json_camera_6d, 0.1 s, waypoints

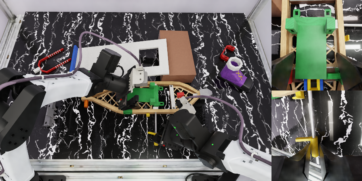R 78 166 701, -45 -4 89, 84 32 44, 16. L 6 20 761, 82 27 50, -1 89 -45, 83. Camera 724, 1 -45 -89
{"right": {"position": [0.078, 0.166, 0.701], "rotation": [0.305, -0.946, 0.113, 0.839, 0.323, 0.437], "gripper": 0.016}, "left": {"position": [0.006, 0.020, 0.761], "rotation": [0.569, -0.365, -0.737, -0.011, 0.892, -0.451], "gripper": 0.083}}

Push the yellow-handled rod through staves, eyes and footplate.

{"right": {"position": [0.075, 0.151, 0.700], "rotation": [0.337, -0.939, 0.067, 0.823, 0.329, 0.463], "gripper": 0.011}, "left": {"position": [0.006, 0.021, 0.761], "rotation": [0.569, -0.371, -0.734, -0.013, 0.889, -0.459], "gripper": 0.083}}
